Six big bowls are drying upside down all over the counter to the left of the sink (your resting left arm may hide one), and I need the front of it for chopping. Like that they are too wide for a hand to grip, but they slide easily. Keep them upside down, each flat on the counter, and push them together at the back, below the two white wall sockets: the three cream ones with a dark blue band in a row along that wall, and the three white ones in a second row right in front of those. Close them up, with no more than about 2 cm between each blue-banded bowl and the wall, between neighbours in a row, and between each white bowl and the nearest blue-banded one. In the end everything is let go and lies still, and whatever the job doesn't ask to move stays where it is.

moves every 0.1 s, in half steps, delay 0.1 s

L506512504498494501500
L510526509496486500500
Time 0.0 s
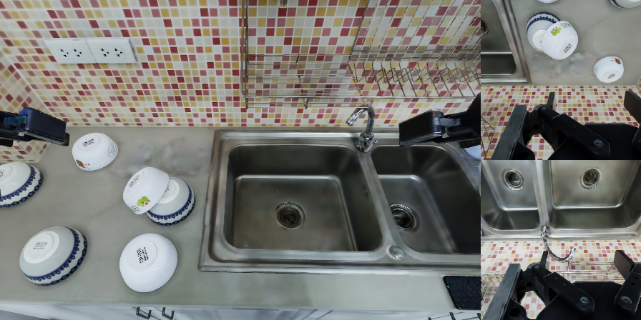C552 R574576319502587549400500504088e555534169 L418575322500588548400500500088e433534173

L525560520489466498500
L536590531482450498500
L543618544478436498500
L544634552474428495500
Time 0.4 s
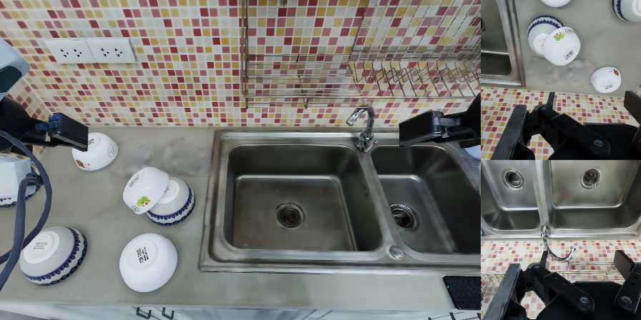C552 R574576319502587549400500504088e555534169 L423583324494591542401500486088e436530177

L543640556475424490500
L544642558475422486500
L547638561476422483500
L552632563478422481500
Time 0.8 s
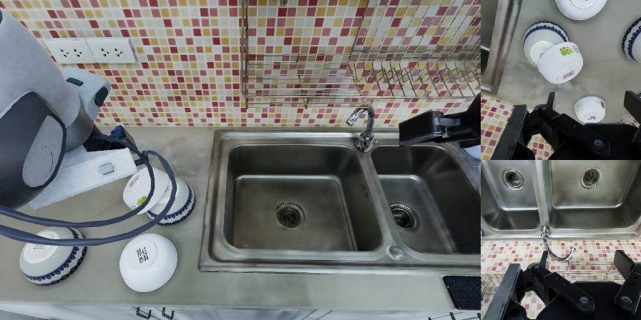C552 R574576319502587549400500504088e555534169 L431604329484595526413499450088e444518195

L556630568481424477500
L561632569482424475500
L561634569485424472500
L563636568486422469500
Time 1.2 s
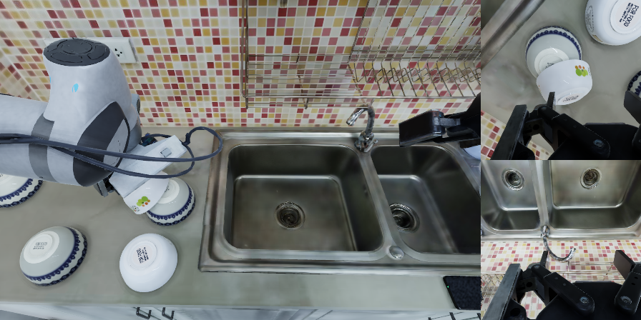C552 R574576319502587549400500504088e555534169 L438625335484598511438498422088e446509220

L559622563489430470500
L553608559492438473500
L538578550495454481500
L524554540497466486500
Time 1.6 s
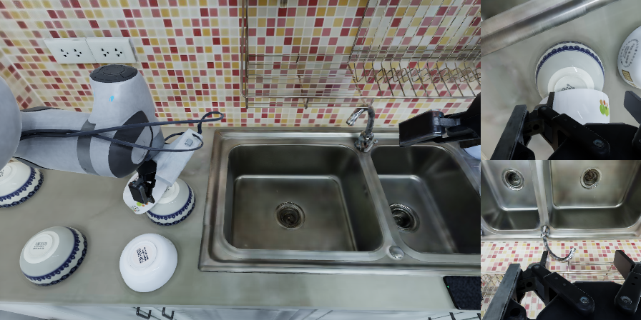C552 R574576319502587549400500504088e555534169 L447643341496600501467500405088e440507245

L510526531500480494500
L500506523502488499500
L496496519503494503500
L493492516
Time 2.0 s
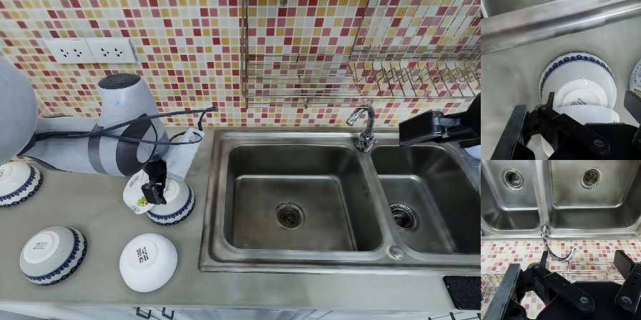C552 R574576319502587549400500504088e555534169 L450649344502600499477499403088e435509254

L492494514
L492494512
L494496511
L497496508
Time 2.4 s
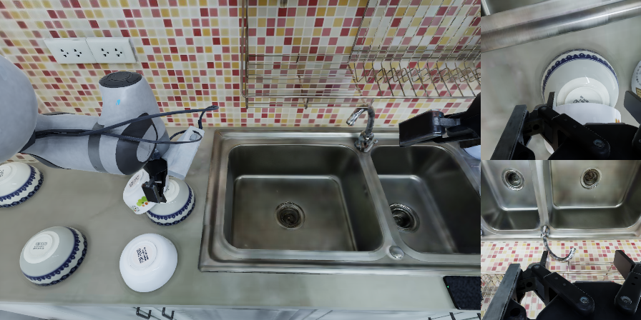C552 R574576319502587549400500504088e555534169 L450648345500600500478500402088e435509254

L497498503
hold
hold
hold
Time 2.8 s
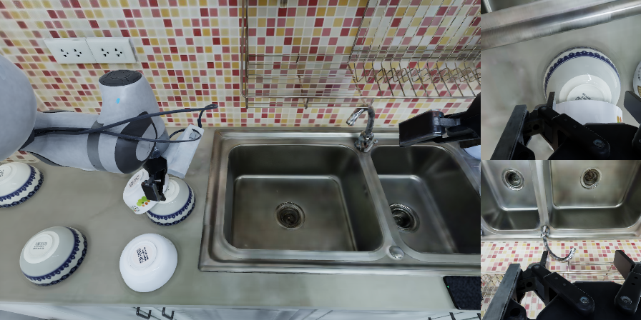C552 R574576319502587549400500504088e555534169 L449648345500600501479501402088e435509255

hold
L500508500
L498512501
L498516501
L496520501
L494524500
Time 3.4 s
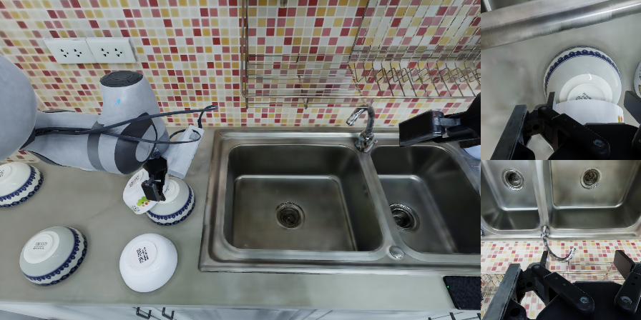C552 R574576319502587549400500504088e555534169 L449648346499600501479501402088e435509255

L494524500
L492524501
L489524500
L489520500
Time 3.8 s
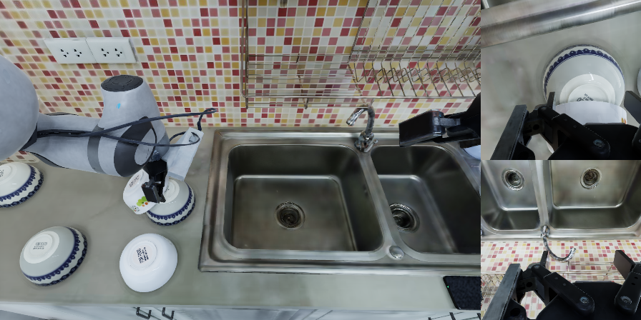C552 R574576319502587549400500504088e555534169 L448651346499600501478501402088e433509257

L485518501
L484516502
L482514503
L482512503
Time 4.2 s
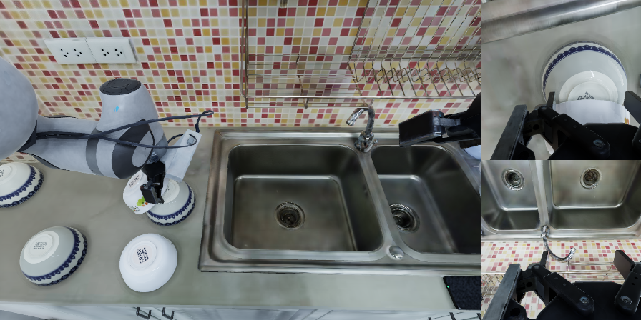C552 R574576319502587549400500504088e555534169 L446653346499600501479501402088e432510259

L480510503
L480508503
L480508503
L478506504
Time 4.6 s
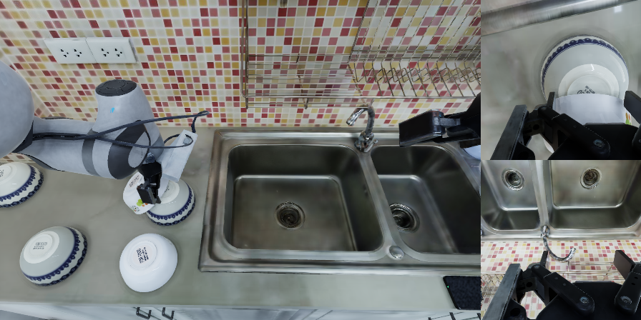C552 R574576319502587549400500504088e555534169 L444653347499600501480501402088e431510260

L481506505
L479506506
L479506506
L479506506497506499500
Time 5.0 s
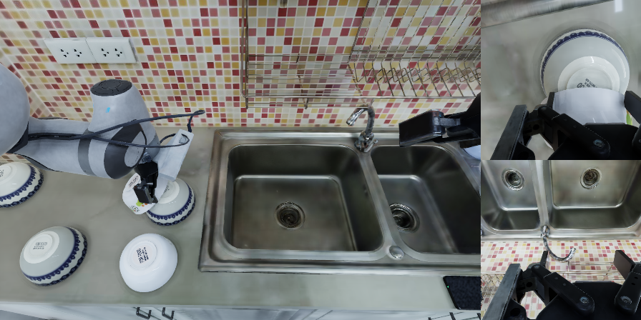C552 R574576319502587549400500504088e555534169 L441653347499600501481501402088e431510260

L477508507497506497500
L477508507497506497500
L476508505497506497500
L478508504497506497500
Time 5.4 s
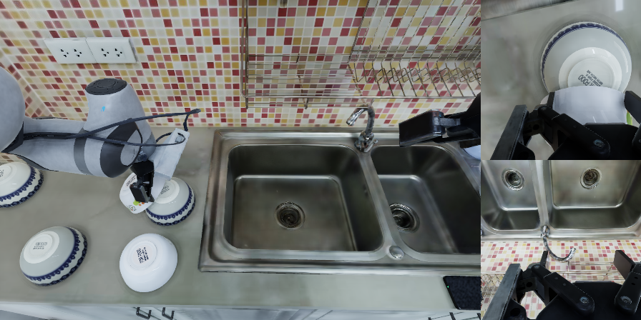C552 R574576319502587549400500504088e555534169 L439653348499600501481501402088e430510260

L477508502497506497500
L479508502497506497500
L477510502497506499500
L478510504497506499500
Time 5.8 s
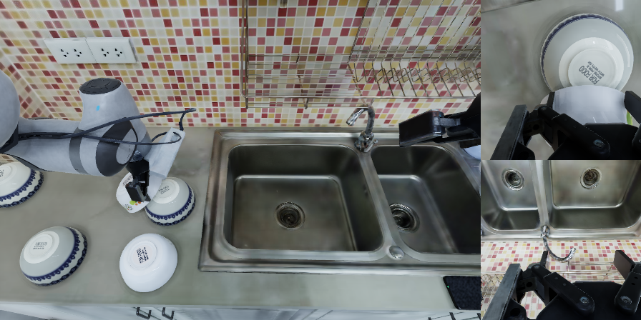C552 R574576319502587549400500504088e555534169 L436653349499600501482501402088e429510261

L478510504497506499500
L478512504497506497500
L478512504497508497500
L477514502497508497500
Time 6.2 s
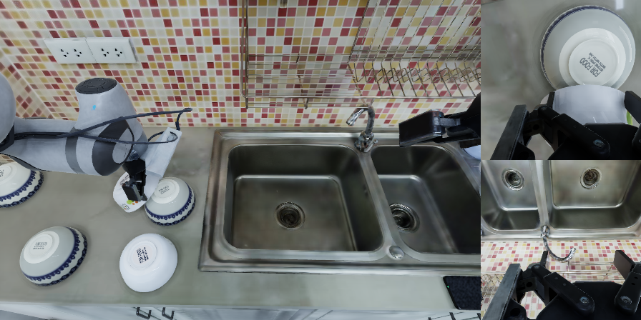C552 R574576319502587549400500504088e555534169 L434654349499600501482501402088e429511261

L477514502497506497500
L478514504499506498500
L479512506499506498500
L481512505499506498500
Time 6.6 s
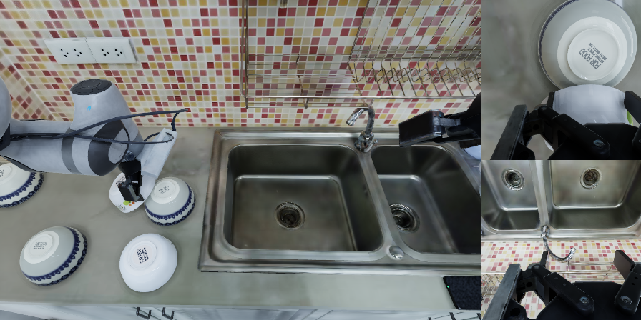C552 R574576319502587549400500504088e555534169 L431655349499600501482500402088e427511262

L479514506499506498500
L481514505499508498500
L479516506499508498500
L479516506499508498500
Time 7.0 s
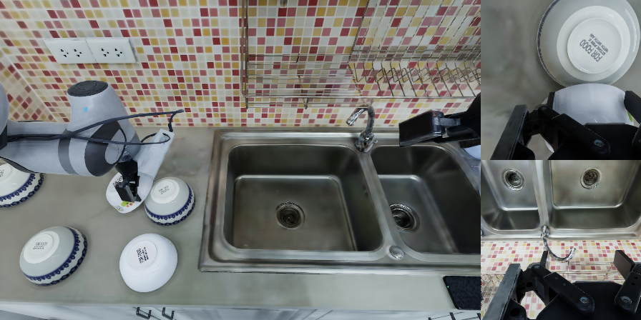C552 R574576319502587549400500504088e555534169 L429656350499600501482500402088e426512263

L481516507499506498500
L481516507499506498500
L481518507499506498500
L483518506499506498500
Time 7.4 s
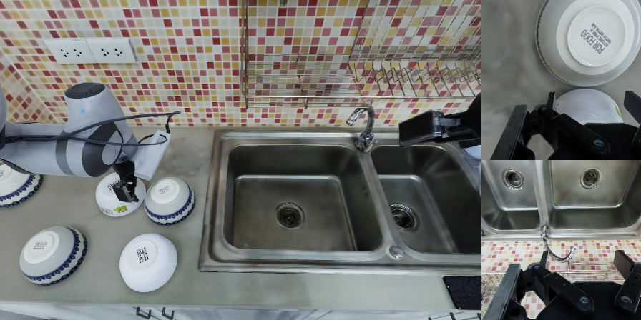C552 R574576319502587549400500504088e555534169 L426657350499600501481500402088e425512265

L482518505499506496500
L481518505499506496500
L481518505499506498500
L481520505499506498500
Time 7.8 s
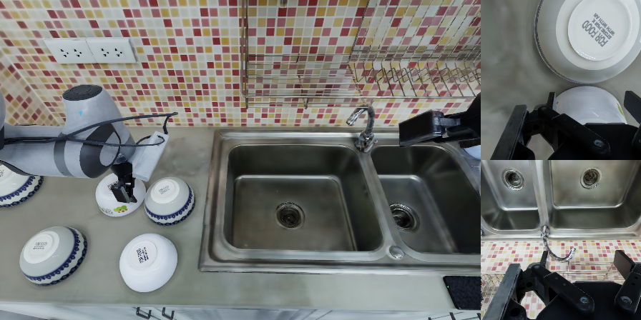C552 R574576319502587549400500504088e555534169 L425659351499600500481500402088e423513266

L482520505499506498500
L485520506499506498500
L487516505499506498500
L491512504499506498500
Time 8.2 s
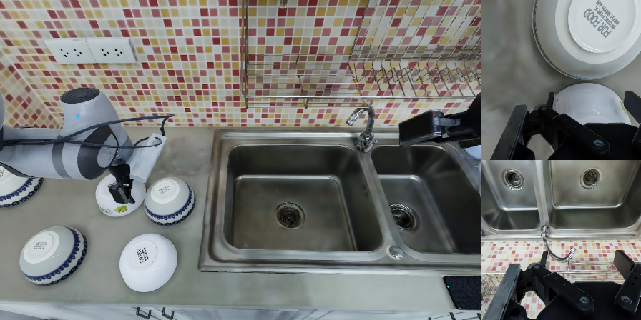C552 R574576319502587549400500504088e555534169 L423661351500600500481500402088e422514268

L493508503499506498500
L494506502499506498500
L494506502500506500500
L494506500500506500500
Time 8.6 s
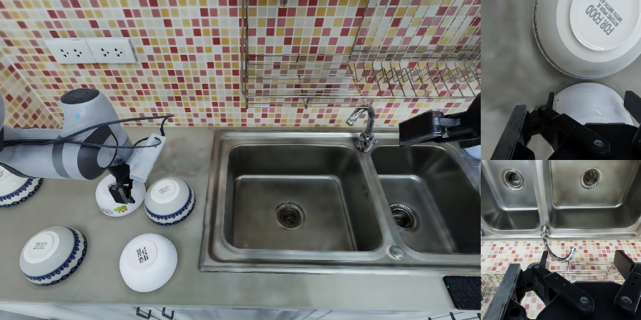C552 R574576319502587549400500504088e555534169 L422661351500600500481500402088e421514268

L494506500
L498504501
hold
L505500502
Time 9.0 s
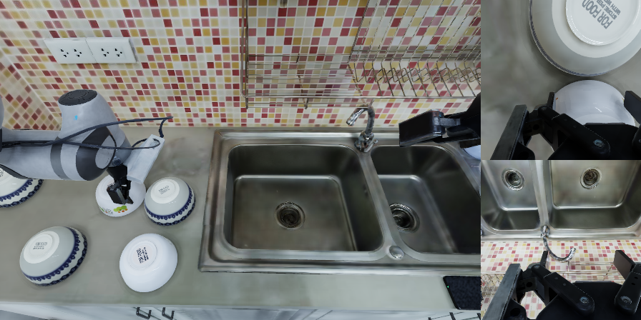C552 R574576319502587549400500504088e555534169 L421662351500600500479500402088e421514269

L504500500
hold
hold
hold
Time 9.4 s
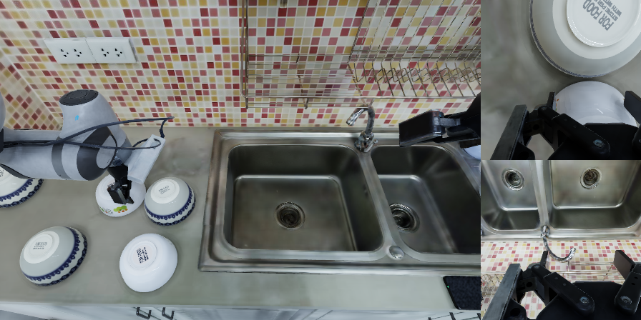C552 R574576319502587549400500504088e555534169 L422662352500600500479500402088e421515269

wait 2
L506468498
L512438498
L518398495
L523362487
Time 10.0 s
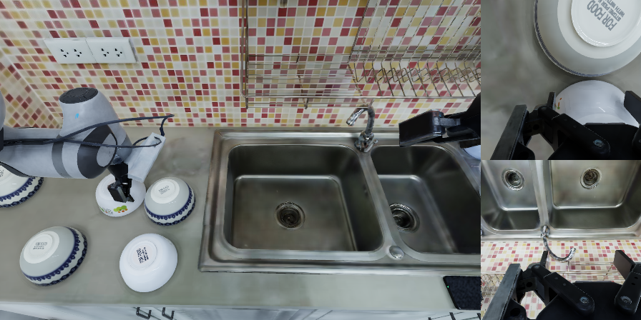C552 R574576319502587549400500504088e555534169 L422660353500600501479501402088e422514268

L520380475498506501500
L517414466498514501500
L523454453498530501500
L530482439495546498500
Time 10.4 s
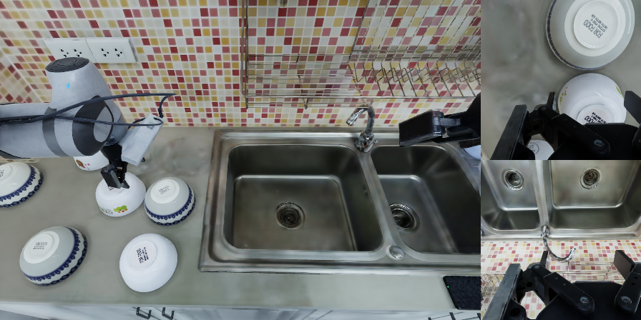C552 R574576319502587549400500504088e555534169 L424645354499600502473502404088e429510258

L539494429495558498500
L542492426495566498500
L543488423497570499500
L541486424500572500500
